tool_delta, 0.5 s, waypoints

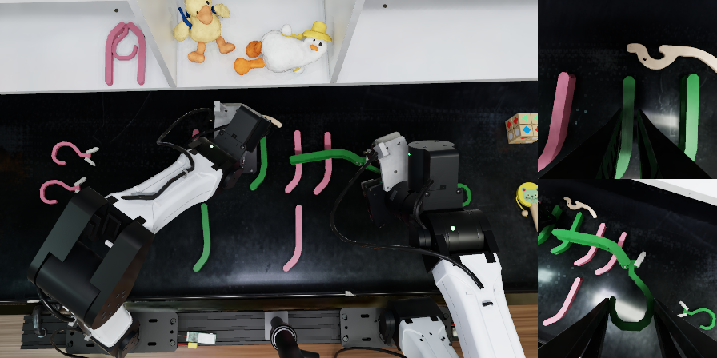R 197 754 181, -17 86 47, 93 -2 36, 46. L -65 871 279, -1 90 44, 100 1 2, 16. Camera 891, 1 97 24, 100 -1 0

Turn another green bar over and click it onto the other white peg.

R500500500500500500454 L498499498501500500484
